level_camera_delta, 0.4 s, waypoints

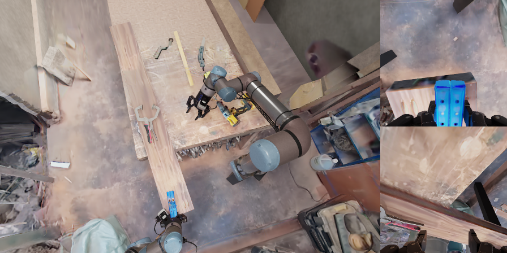R 12 1167 499, -45 77 -46, 72 1 -70, 62. L -90 1291 -45, -7 94 33, -98 0 -20, 40. Camera 1397, 0 94 35, 100 0 0

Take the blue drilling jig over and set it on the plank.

R500500500500500500499 L485474628500531500460
